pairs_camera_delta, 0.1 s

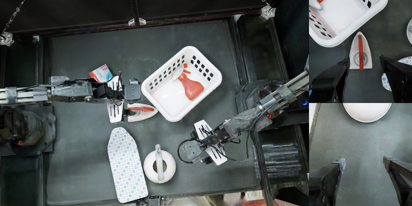R 154 170 900, -32 45 83, -45 -85 28, 63. L -79 7 899, 54 18 82, 8 96 -27, 52. Camera 1018, -1 -24 -97

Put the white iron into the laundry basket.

L: position x=+0 y=-1 z=+12 rotation rx=+0.4 ry=-0.4 rz=+1.1 grip=+1
